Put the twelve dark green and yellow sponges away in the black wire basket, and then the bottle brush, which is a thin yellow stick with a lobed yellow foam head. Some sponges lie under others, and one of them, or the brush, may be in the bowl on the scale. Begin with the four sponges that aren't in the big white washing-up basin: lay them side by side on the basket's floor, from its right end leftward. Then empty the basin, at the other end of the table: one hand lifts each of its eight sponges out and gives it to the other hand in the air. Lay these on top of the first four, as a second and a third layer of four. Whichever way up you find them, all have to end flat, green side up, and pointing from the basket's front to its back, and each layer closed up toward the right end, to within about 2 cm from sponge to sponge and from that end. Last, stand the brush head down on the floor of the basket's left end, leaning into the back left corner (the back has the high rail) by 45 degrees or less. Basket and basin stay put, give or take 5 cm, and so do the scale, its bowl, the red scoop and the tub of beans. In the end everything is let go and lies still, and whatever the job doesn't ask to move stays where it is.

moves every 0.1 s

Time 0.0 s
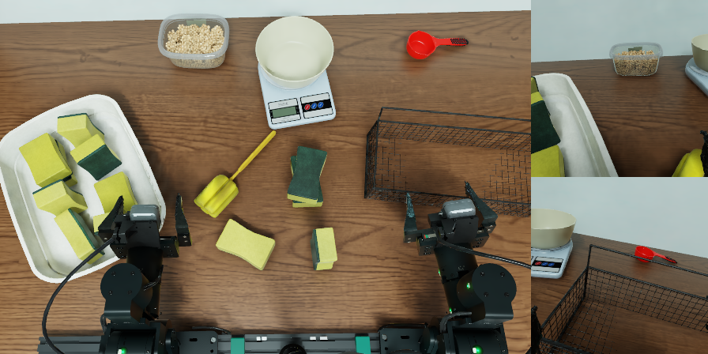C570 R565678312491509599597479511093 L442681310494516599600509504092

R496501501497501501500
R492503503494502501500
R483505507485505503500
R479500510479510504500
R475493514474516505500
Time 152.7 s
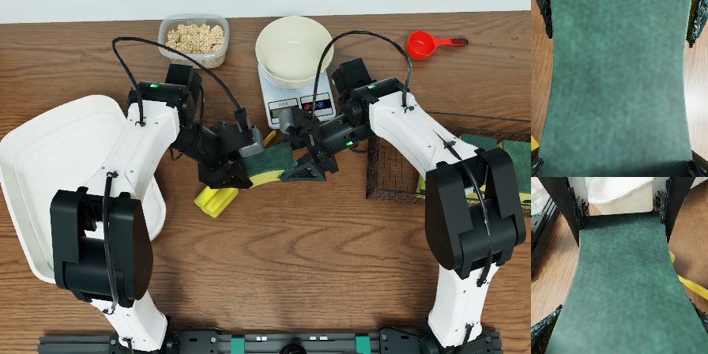C570 R497688328414543474486530594065 L484692325562577487515471405050

R502501500500500499494
R502501501500500500494
R501501501500500500494
R501501501500500500494
R501501500500500500494
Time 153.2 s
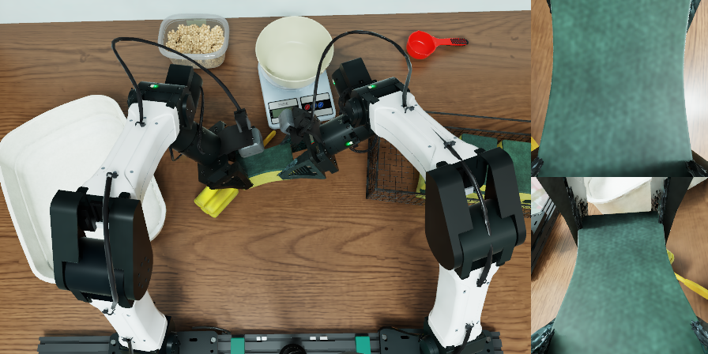C570 R498688328414543474486530594053 L484692324562577487515471405050

R501501500500500500494
R501501500500500500494
R501501500500500500494
R501501500500500500495
R500501500500500500495 L500500501500500500533
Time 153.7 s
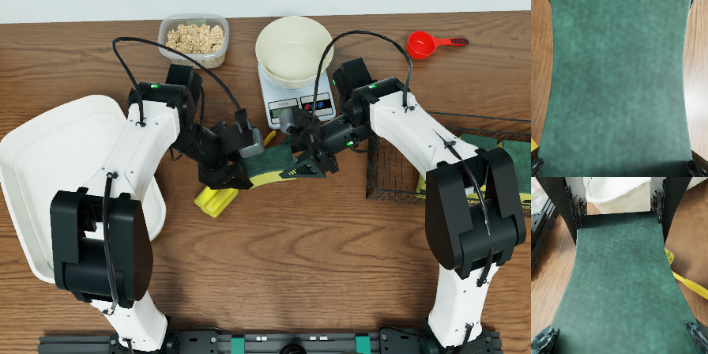C570 R498688328414543474486530595050 L484691324562577486515471405058

R500501500500500500507 L500500501500500500533
L500500501500500500516
hold
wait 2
L496494502
L491489503
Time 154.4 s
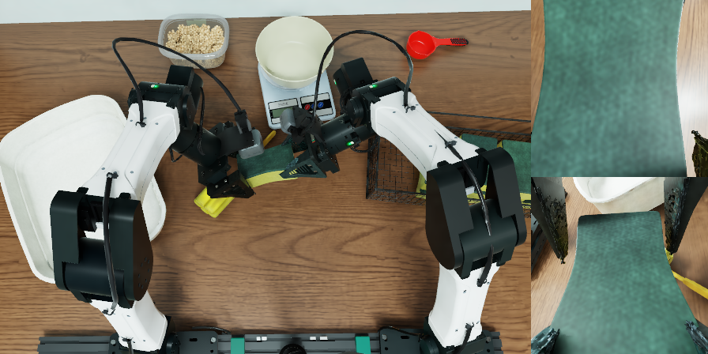C570 R498688328414543474486530595050 L483691323561577485515469406082

R505500497500504499500 L478479510502498500500
R510498494501508499500 L466472518504496500500
R525492489502520497500 L465478519505495500500
R538485485502530496500 L470488518505495500500
R550483479498540495500 L483496511503498500500
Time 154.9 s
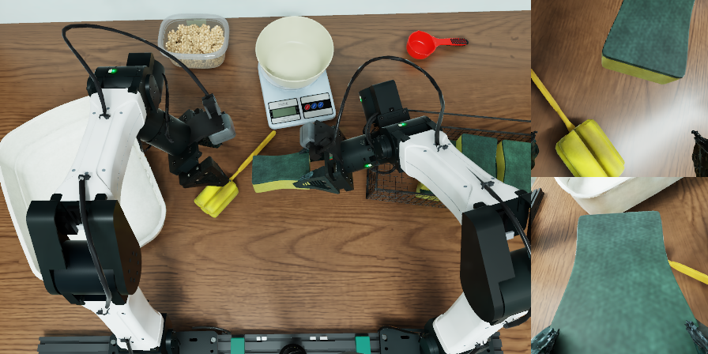C570 R507687323411545497505518598050 L472683326562578490523470407082

R555487477495545495500 L492498508
R558493478493548495500 L497500506
R560495481494550496500 L498501506
R561498491497551496500 L498501505
R563499500500552496500 L498501505
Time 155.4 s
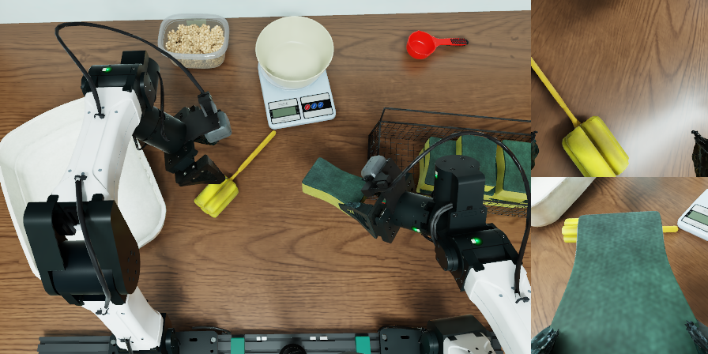C570 R528681312423548543554513583050 L471682327562578491522472407082

R565507515500552496500 L498502504
R568513525500553497500 L498503503
R570518532500554497500 L499503502
R573518533501554497500 L500502501
R574517531502554496500
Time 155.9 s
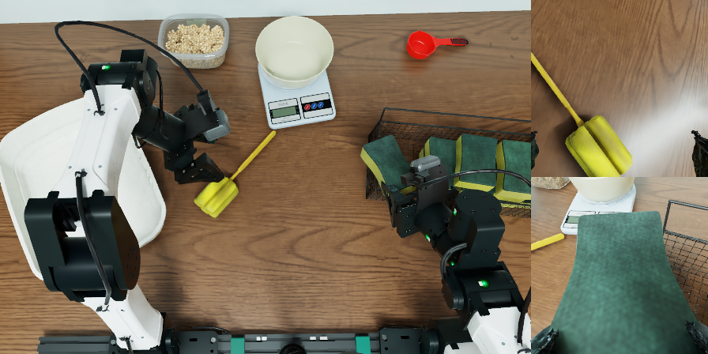C570 R552684321470545584595504532050 L470683328562578491522472407082

R574517529502553496500
R562515521501544497500
R549513513501536498500
R532506505501524499500
R520502502500515499500
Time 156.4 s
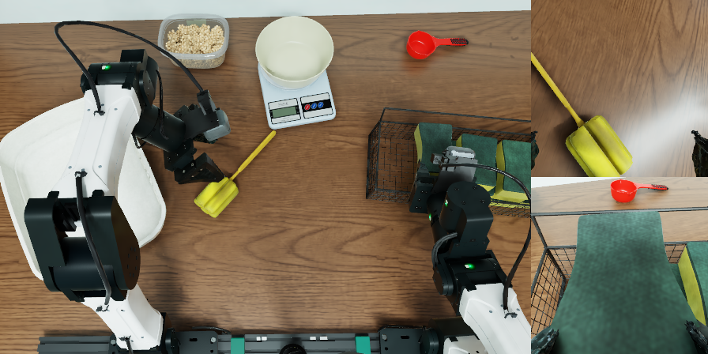C570 R570689328510544589599500488050 L470683328562578491522472407082

R511500501501509500500
R507500501501506500500
R505500501500504500500
R504501501500503500500
R502500501
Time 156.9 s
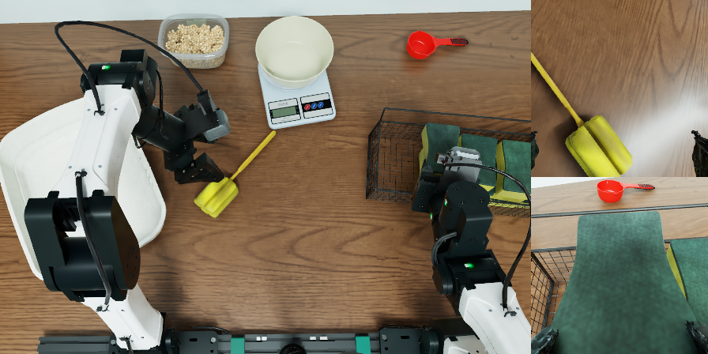C570 R572690328515544588599499483050 L470683328562578491522472407082

R501499501
hold
hold
R499499501
hold
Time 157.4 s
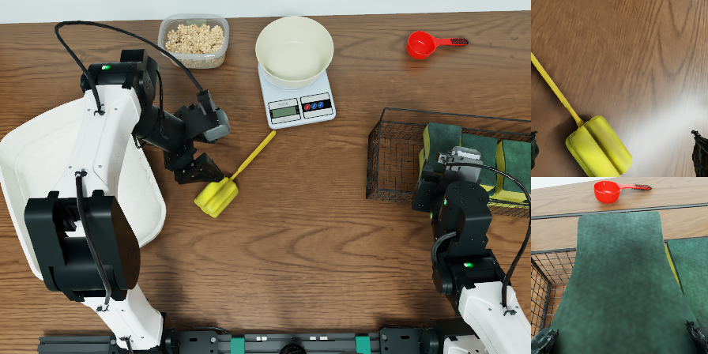C570 R573690328516544588598500482050 L470683328562578491522472407082

R500510501
R501520500
R504532497
R507535494496500500500
R507524495497499500517
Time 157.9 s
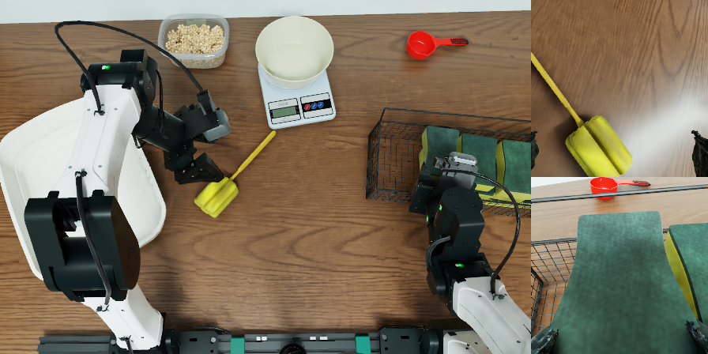C570 R574697329518542589598500481054 L470683328562578491522472407082

R507515495497499500517
R502507498498498500510
R498505499499497500500
R498504499499497500500
R498504498498497500500
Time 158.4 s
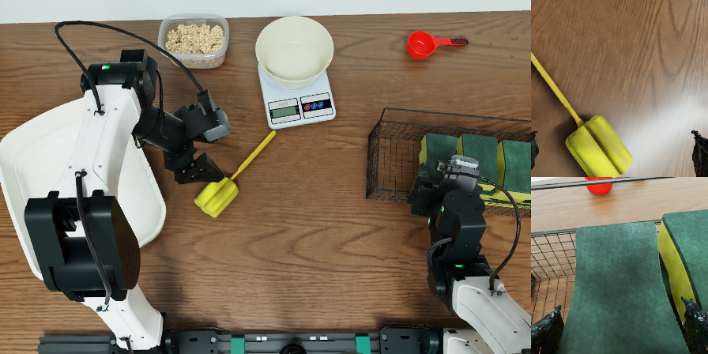C570 R575698328518542589598501480066 L470683328562578491522472407082

R498504498498498499500
R499504498
R499504498
R499504498
R499504498
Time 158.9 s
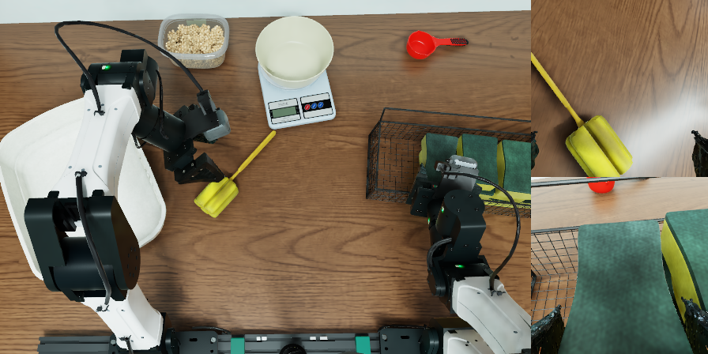C570 R575699328517543589598500481066 L470683328562578491522472407082

R500503498
R500502499
hold
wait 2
R501493500 L493499498
R501487500 L487497496
